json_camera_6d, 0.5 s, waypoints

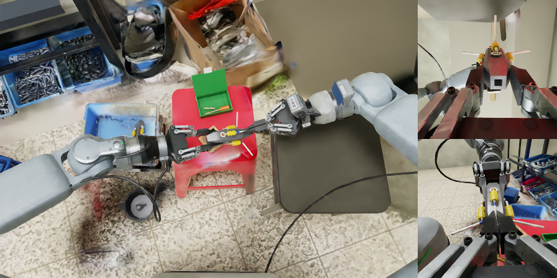R 92 -21 753, -95 28 14, -23 -92 31, 3. L 20 -2 758, 96 -14 26, -22 -92 31, 29. Camera 1285, -1 -31 -95
{"right": {"position": [0.092, -0.021, 0.753], "rotation": [-0.220, -0.265, -0.939, -0.230, -0.921, 0.314], "gripper": 0.003}, "left": {"position": [0.020, -0.002, 0.758], "rotation": [-0.196, 0.352, 0.915, -0.223, -0.925, 0.308], "gripper": 0.029}}

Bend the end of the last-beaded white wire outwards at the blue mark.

{"right": {"position": [0.091, -0.023, 0.743], "rotation": [-0.555, -0.134, -0.821, -0.231, -0.923, 0.307], "gripper": 0.000}, "left": {"position": [0.021, -0.002, 0.757], "rotation": [-0.195, 0.350, 0.916, -0.221, -0.926, 0.307], "gripper": 0.000}}
